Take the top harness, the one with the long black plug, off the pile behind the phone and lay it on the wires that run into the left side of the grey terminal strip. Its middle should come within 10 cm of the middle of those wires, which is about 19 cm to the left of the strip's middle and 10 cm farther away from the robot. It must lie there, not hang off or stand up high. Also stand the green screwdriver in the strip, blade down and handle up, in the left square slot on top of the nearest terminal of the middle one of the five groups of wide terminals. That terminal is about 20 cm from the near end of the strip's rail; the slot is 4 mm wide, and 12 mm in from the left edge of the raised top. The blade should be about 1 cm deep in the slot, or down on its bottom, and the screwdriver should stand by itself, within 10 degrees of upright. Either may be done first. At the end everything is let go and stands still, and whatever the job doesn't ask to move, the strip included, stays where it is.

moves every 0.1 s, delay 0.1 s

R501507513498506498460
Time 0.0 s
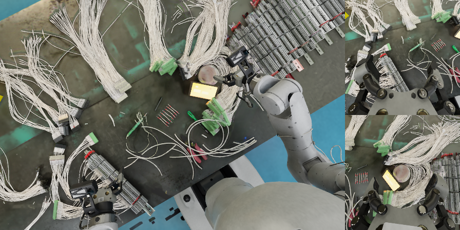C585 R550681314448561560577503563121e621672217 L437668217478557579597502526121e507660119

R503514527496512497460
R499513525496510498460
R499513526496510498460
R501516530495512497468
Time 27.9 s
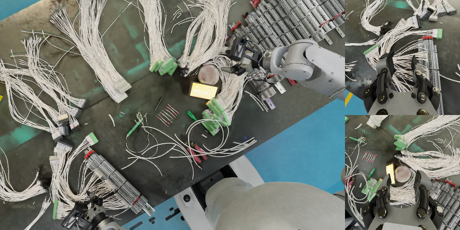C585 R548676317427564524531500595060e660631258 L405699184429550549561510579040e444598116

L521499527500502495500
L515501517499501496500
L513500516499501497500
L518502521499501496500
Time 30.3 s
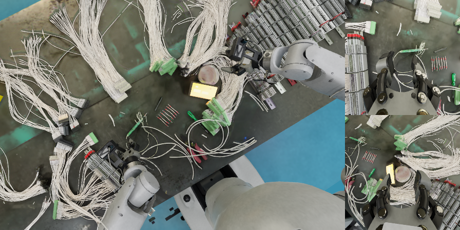C585 R548676317427564524531500595060e660631258 L448698240459573555572488569040e439619143

L530507514494502498500
L517504508496502500500
L517506506495502500500
L524511506493501499500
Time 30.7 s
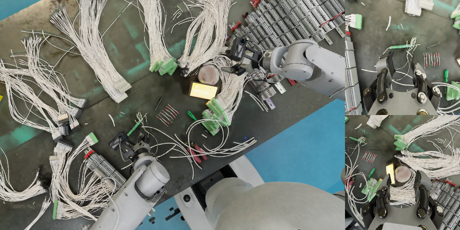C585 R548676317427564524531500595060e660631258 L459701246464578551572489569040e437614161

L531509511494502498500
L517506505496501500500
L516507504495501500500e507494528
L522510506493501499500e511494535
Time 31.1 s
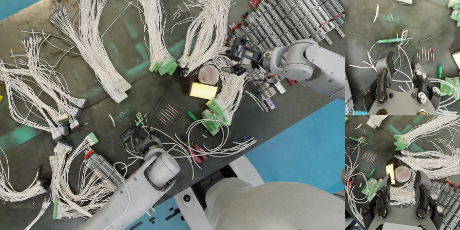C585 R548676317427564524531500595060e660631258 L470703250468582547572489569040e440613174

L528509511494502499500
L515506505496501500500
L517507504495501500500e512494526
L522510506493501500500e517493533
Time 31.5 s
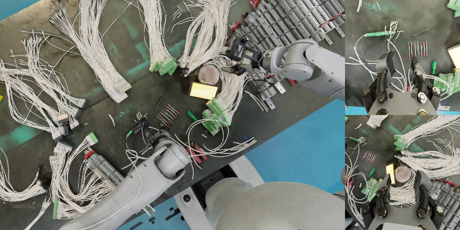C585 R548676317427564524531500595060e660631258 L480705255472585544573489568040e444613184

L527508512494503500500
L513506506496501501500
L515507505495501500500
L521510506494501499500e521491528
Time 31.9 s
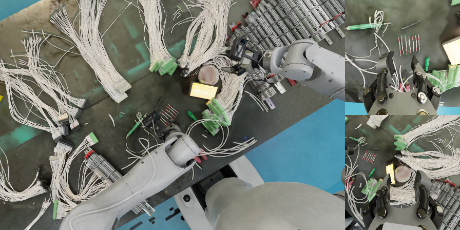C585 R548676317427564524531500595060e660631258 L492708260476589539573491567040e452613196

L527509510494501499500e526489533
L511506506496502502500
L511507506496501501500
L517509507494501500500e524492523
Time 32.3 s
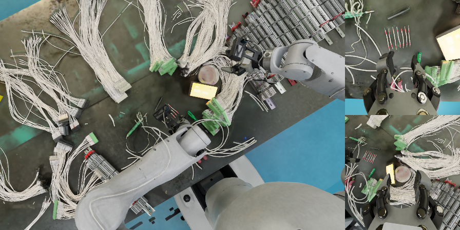C585 R548676317427564524531500595060e660631258 L503710264481592534574491567040e460611205

L524509509494501500500e529490526
L510505508496501502500
L506506505496501502500
L505506505497501502500e519489514
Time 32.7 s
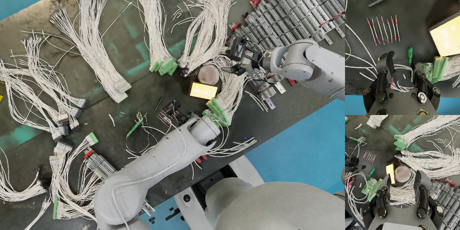C585 R548676317427564524531500595060e660631258 L513712268485594529574491566040e467610211

L506505504497501502500e521485515
L499504504497501503500
L496504503498500503500
L496504502498500503500e514487509
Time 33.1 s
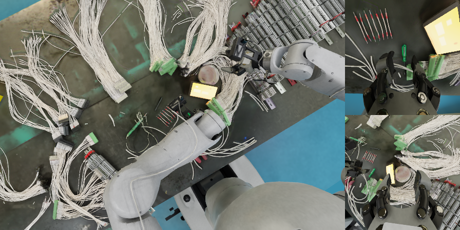C585 R548676317427564524531500595060e660631258 L519713270487595527575491566040e474607216

L496504499498500503500e516483510
L491501502499501504500
L490502501499500504500
L491503502499500504500e512489506
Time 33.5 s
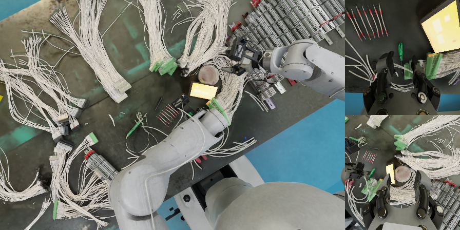C585 R548676317427564524531500595060e660631258 L522714271489596526575491566040e479604218

L493503500498500503500e514487507
L488501501499500504500
L485501501500499504500
L486501499499499504500
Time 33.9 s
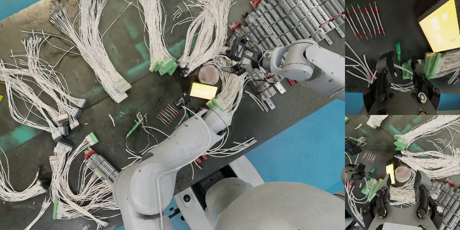C585 R548676317427564524531500595060e660631258 L524715272489596525575491565040e482602220

L486501499499500504500
L487501499499500504500
L486501499500499504500
L491501500
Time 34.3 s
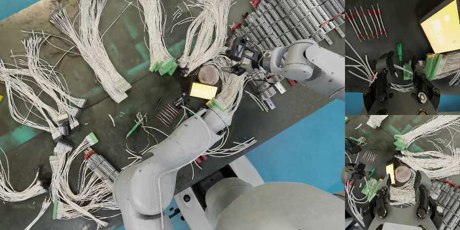C585 R548676317427564524531500595060e660631258 L522715272487596525575493566040e483602220

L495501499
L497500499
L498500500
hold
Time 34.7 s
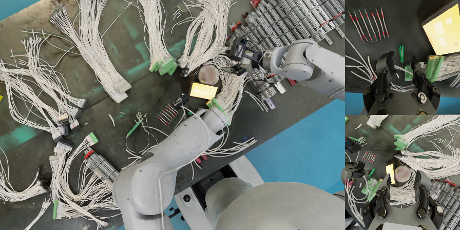C585 R548676317427564524531500595060e660631258 L521715272486596524575494566040e483602220

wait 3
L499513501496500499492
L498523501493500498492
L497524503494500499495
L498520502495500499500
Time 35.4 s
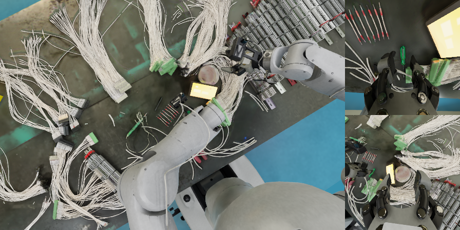C585 R548676317427564524531500595060e660631258 L520722272488598517575498566033e485605221

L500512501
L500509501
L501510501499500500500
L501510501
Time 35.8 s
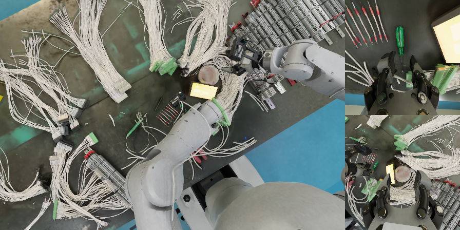C585 R548676317427564524531500595060e660631258 L519726272488598515575499566033e488609221

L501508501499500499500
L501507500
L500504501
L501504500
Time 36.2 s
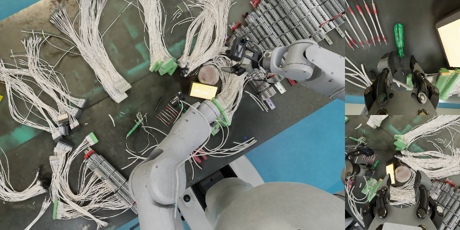C585 R548676317427564524531500595060e660631258 L519729272489598513575500567033e489611221

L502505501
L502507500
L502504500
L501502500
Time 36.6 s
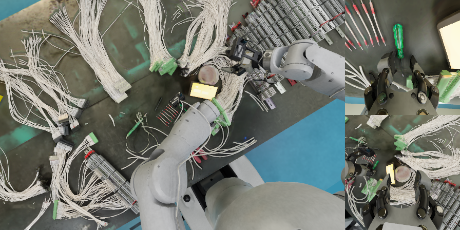C585 R548676317427564524531500595060e660631258 L519730273489598513575500567033e490613221

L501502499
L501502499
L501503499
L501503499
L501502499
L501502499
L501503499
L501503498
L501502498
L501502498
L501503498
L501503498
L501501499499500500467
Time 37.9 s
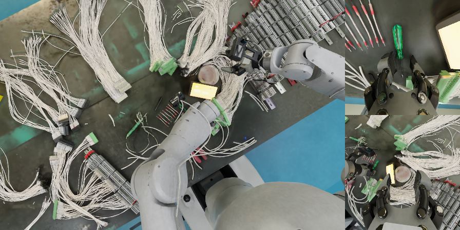C585 R548676317427564524531500595060e660631258 L519730273489598513575499567033e490613221

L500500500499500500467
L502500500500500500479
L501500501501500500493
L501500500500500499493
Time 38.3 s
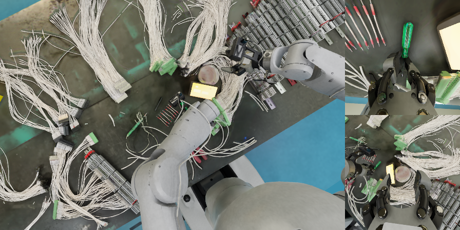C585 R548676317427564524531500595060e660631258 L519730273488598513574500567008e491613221

L502500499500500499493
hold
hold
hold
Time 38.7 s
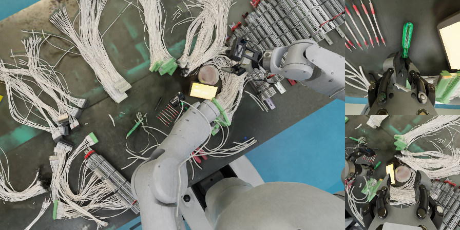C585 R548676317427564524531500595060e660631258 L519730273489598513574500567008e490613221

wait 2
L500500500500500500525
L500500500500500500525
L500500500500500500520
L499500500500500500505
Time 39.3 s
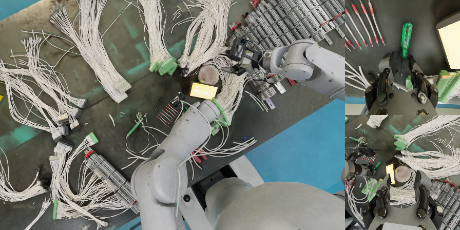C585 R548676317427564524531500595060e660631258 L519730273489599513574499567029e490613221

hold
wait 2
L497494504500502500500
L494488509
L489490518500504501500
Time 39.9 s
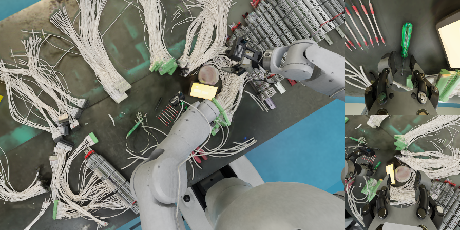C585 R548676317427564524531500595060e660631258 L519729273490599513575499566032e490612221

L487496520500506501500
L488498519501506501500
L491498515501504501500
L495498510
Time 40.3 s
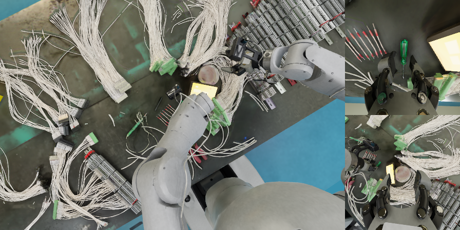C585 R548676317427564524531500595060e660631258 L514727280490599513580500560032e492611221

L498502507501502500500e500507498
L499505506e500510498
L499505505
L498503505500501500500
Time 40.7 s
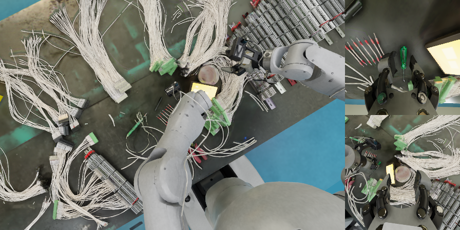C585 R548676317427564524531500595060e660631258 L513728282490599514581500558032e493613221

L500503504
L500504503
L501505502
L501505501
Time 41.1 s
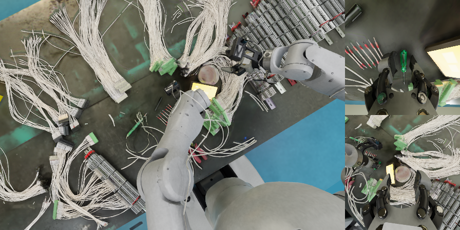C585 R548676317427564524531500595060e660631258 L512730284490599514582500558032e494615221

L502503501e498506498
L502502500e497505498
L503502499
L502502499
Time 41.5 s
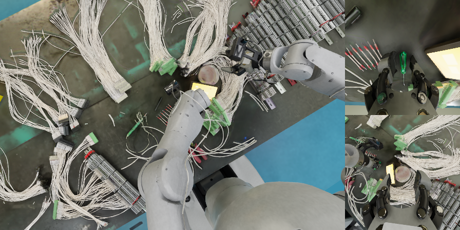C585 R548676317427564524531500595060e660631258 L512730284490598514582500557032e494616220

L502502498
L502502498
L502502498
L502502498
L502502498
L502502498
L502502498
L502502498
L502502498
L501501499500500499468
L500500499500500499468
L501500499500500499480
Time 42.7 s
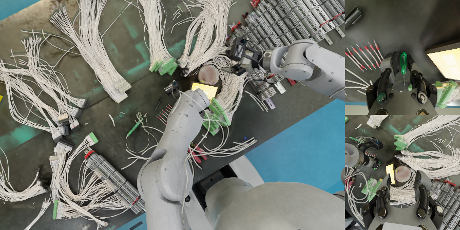C585 R548676317427564524531500595060e660631258 L511730284490598514582500558018e494616220

L502500500500500500485
L502500500500500500485
L502500500500500500485
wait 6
L493492511
L485483521
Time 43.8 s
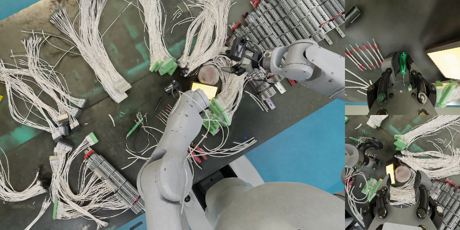C585 R548676317427564524531500595060e660631258 L512730285491599513582500558016e493614221

L477469522504500503490
L475461515507501505490
L474459501508501505490e458464495
L470459493508501506490e453464489
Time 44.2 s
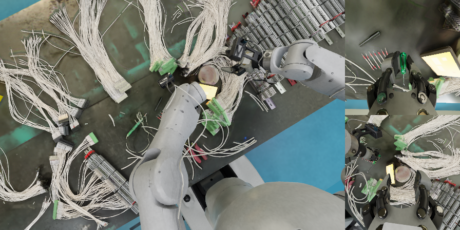C585 R548676317427564524531500595060e660631258 L504718290486597520582500557016e488608221

L472472485505501503490
L472483482503501501490
L469489479503500501490
L478492487
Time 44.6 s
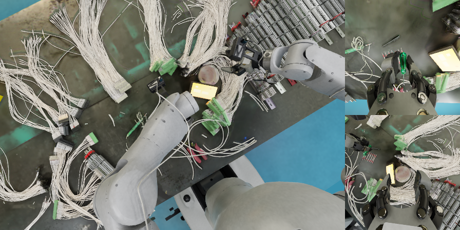C585 R548676317427564524531500595060e660631258 L493709284482595527583499556016e473597216

L479494486501500501490e487484492
L475492483502501502490e485480489
L465490479503500503490
L478493486
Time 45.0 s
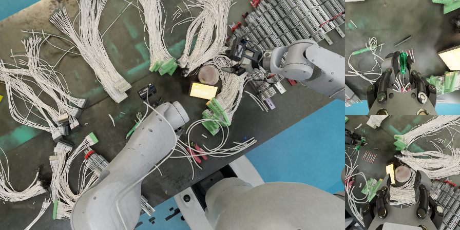C585 R548676317427564524531500595060e660631258 L482705277481593531583499555016e465591211

L479494485501500502490
L474492483502501502490
L467491479503500502490
L478493486
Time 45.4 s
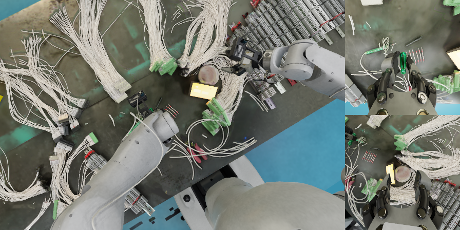C585 R548676317427564524531500595060e660631258 L474703271479592533584499555016e459587205

L479493486501500501490
L474491483502500502490
L467491479503499502490
L480494486
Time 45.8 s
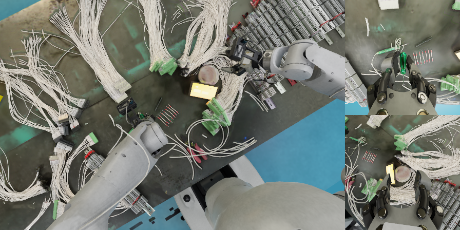C585 R548676317427564524531500595060e660631258 L465701265477591535584499555016e453583198

L478494485501500502490
L474491483502501502490
L468491478503500502490
L479493485
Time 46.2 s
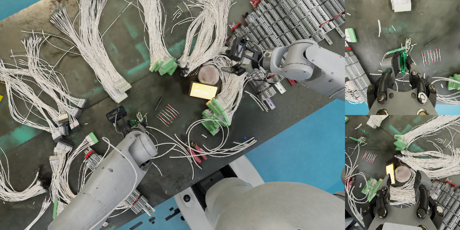C585 R548676317427564524531500595060e660631258 L454697257476589539584499554016e448579190

L479494485502500501490
L475492483502500501490
L468491477502499502490
L480493486e490498476
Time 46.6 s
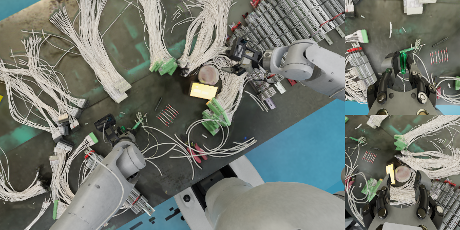C585 R548676317427564524531500595060e660631258 L446695251475588541584499554016e444576182

L479494485502500501490e490500474
L476492483503500501490
L469491477502499502490
L480494486
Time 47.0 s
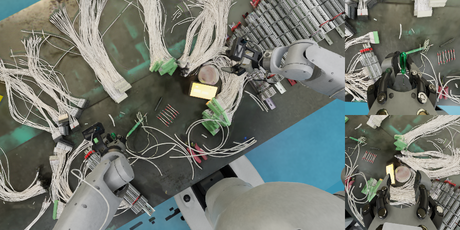C585 R548676317427564524531500595060e660631258 L435692244473586544585500553016e441574171

L480494485502500501490e495499476
L475492482503500501490e494499468
L469492477503499501490
L481493486
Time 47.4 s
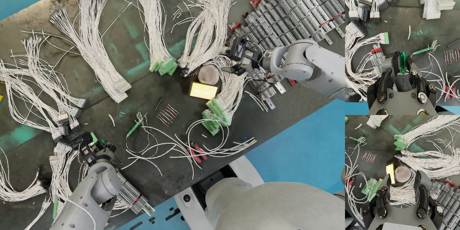C585 R548676317427564524531500595060e660631258 L427690238472584547585499553016e439573162

L481493483503499503490
L478491479505499504490
L475492473505498504490
L485494484504499503490e500504473
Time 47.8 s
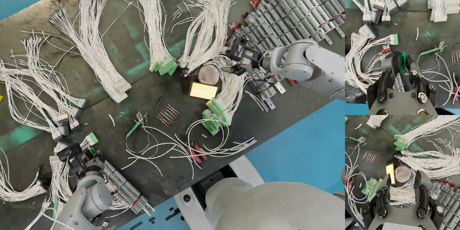C585 R548676317427564524531500595060e660631258 L419687230468580551585500553016e439573151

L495495481507497506490e499511466
L499493474512495509490
L506497468514494509490
L509497471514494510490
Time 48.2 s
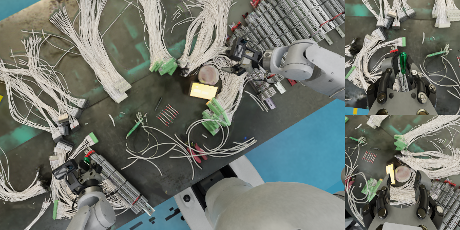C585 R548676317427564524531500595060e660631258 L415684220454565560581503558016e439578136

L512498472513495510490
L511498472513495510490
L511499472513494510490
L511499471513494510490
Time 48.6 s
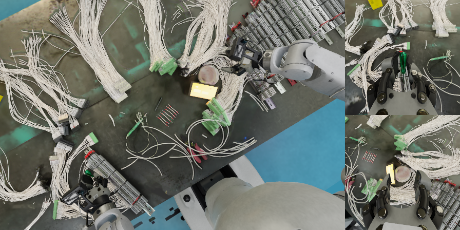C585 R548676317427564524531500595060e660631258 L418681210441546567577505564016e441587126

L511500473512495509490
L508502476510495507490
L505501481508496506490
L503501489504498503490
